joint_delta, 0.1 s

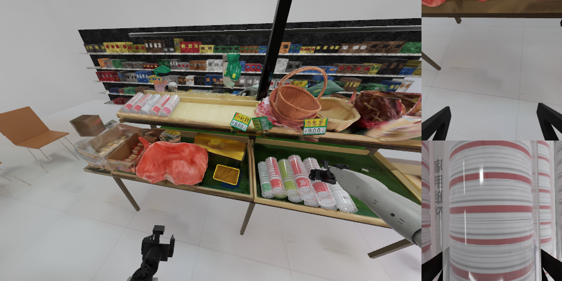R joints -34 -56 40 58 -79 -44 -13, 684 -641 172, 48 -15 -87, -31 -95 -1, 75. L joints -37 9 5 -121 3 33 0, 376 294 130, 78 6 -62, -2 -99 -12, 89. Torso joints -275. Base. Head 0 36. Camera 152 60 865, 81 0 -58, 0 -100 0

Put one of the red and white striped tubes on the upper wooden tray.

R500500500500500500500490 B500500500
